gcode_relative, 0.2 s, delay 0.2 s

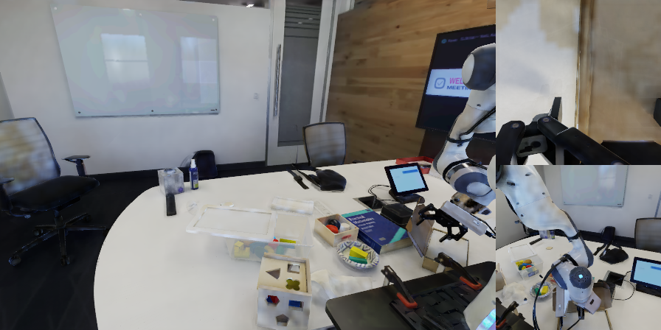R 403 -337 88, 34 22 -91, 77 49 40, 88. Camera -164 604 670, 90 -28 -35, -29 -96 2

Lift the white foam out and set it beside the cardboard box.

G91 G1 X3.4 Y1.3 Z-3.0
